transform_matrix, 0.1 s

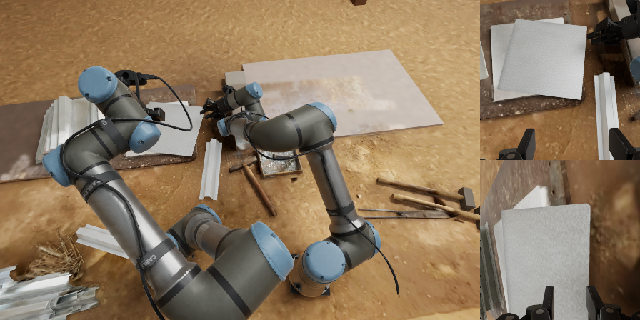R 713 215 69, 6 80 -60, -5 -60 -80, 34. L 366 315 417, 48 1 -88, 4 -100 1, 70. Camera -198 -10 1074, 54 3 -84, 5 -100 0
right matrix: 0.997 -0.052 0.060 0.713 -0.080 -0.597 0.798 0.215 -0.006 -0.800 -0.599 0.069; gripper: 0.034
left matrix: 0.878 0.039 0.478 0.366 0.041 -0.999 0.007 0.315 0.478 0.014 -0.879 0.417; gripper: 0.070

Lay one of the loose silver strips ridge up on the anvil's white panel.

right matrix: 1.000 -0.022 0.018 0.713 -0.027 -0.600 0.800 0.215 -0.007 -0.800 -0.600 0.067
left matrix: 0.882 0.206 0.424 0.329 0.208 -0.977 0.043 0.339 0.423 0.050 -0.905 0.374; gripper: 0.066
